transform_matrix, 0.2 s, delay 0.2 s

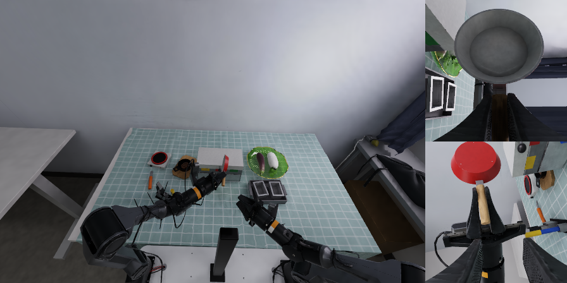R 194 -83 221, 70 71 -9, -17 4 -98, 35. L 300 -10 235, 64 -76 -10, 1 -13 99, 13. Camera -110 38 865, 70 0 -71, 2 -100 2
right matrix: 0.691 -0.170 0.702 0.194 -0.708 0.038 0.706 -0.083 -0.147 -0.985 -0.094 0.221; gripper: 0.035
left matrix: 0.765 0.005 0.644 0.300 0.639 -0.126 -0.759 -0.010 0.078 0.992 -0.100 0.235; gripper: 0.013

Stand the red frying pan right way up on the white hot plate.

right matrix: 0.689 -0.176 0.703 0.193 -0.711 0.029 0.703 -0.084 -0.144 -0.984 -0.105 0.218; gripper: 0.036
left matrix: 0.658 -0.101 0.746 0.337 0.701 -0.280 -0.656 0.030 0.275 0.955 -0.113 0.249; gripper: 0.000
